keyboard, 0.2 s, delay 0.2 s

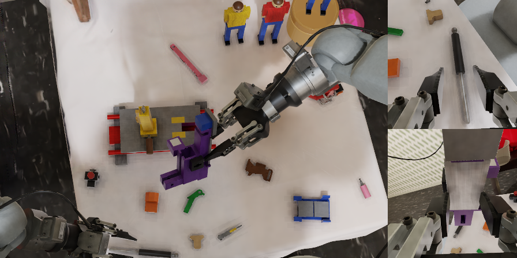R 20 1109 236, -80 23 -55, -44 40 80, 34. L -130 1318 74, 71 69 -10, -14 0 -99, 33. Camera 1359, 0 97 24, 100 0 0

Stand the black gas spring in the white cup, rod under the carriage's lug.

R> x34 L> d15 f14 s4 q2 x1
